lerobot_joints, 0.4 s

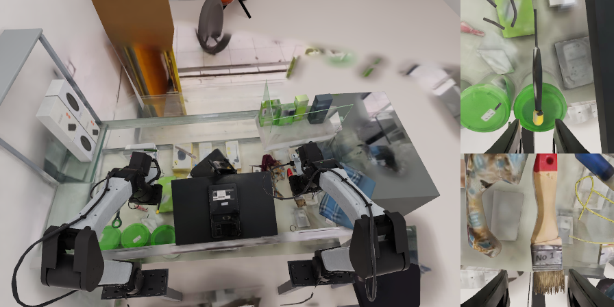R joints 7 81 53 -48 0 0, 276 -273 76, 23 3 -97, 13 -99 0, 44. L joints -10 83 54 -52 1 -4, 265 259 70, 15 -5 -99, -11 -99 4, 24. Camera -103 -3 937, 53 -3 -85, -6 -100 0
{"right_j1.pos": 7.3, "right_j2.pos": 80.6, "right_j3.pos": 52.7, "right_j4.pos": -48.5, "right_j5.pos": -0.4, "right_j6.pos": -0.3, "right_grip.pos": 45, "left_j1.pos": -10.0, "left_j2.pos": 83.1, "left_j3.pos": 54.2, "left_j4.pos": -52.2, "left_j5.pos": 1.5, "left_j6.pos": -4.0, "left_grip.pos": 25}

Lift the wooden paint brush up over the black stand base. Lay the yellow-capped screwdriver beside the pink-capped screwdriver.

{"right_j1.pos": 7.3, "right_j2.pos": 80.6, "right_j3.pos": 52.7, "right_j4.pos": -48.5, "right_j5.pos": -0.4, "right_j6.pos": -0.3, "right_grip.pos": 46, "left_j1.pos": -10.2, "left_j2.pos": 83.4, "left_j3.pos": 53.2, "left_j4.pos": -49.2, "left_j5.pos": 0.4, "left_j6.pos": -5.1, "left_grip.pos": 26}
